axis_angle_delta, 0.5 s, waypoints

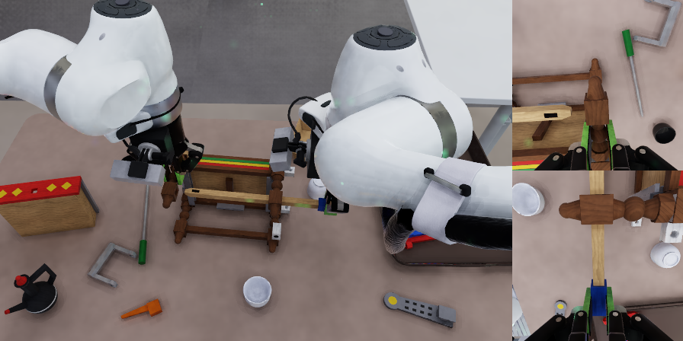R 412 -175 153, 0 1 -100, 100 -7 0, 19. L 467 120 155, 2 0 -100, 7 100 0, 22. Camera 12 -52 743, 63 2 -78, 3 -100 0

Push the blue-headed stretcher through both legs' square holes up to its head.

right position: 0.3 1.4 0.0; rotation: 0.05 -0.21 0.98 0.3; gripper: 0.0
left position: 0.0 0.0 0.0; rotation: -0.14 -0.16 0.98 0.1; gripper: 0.0
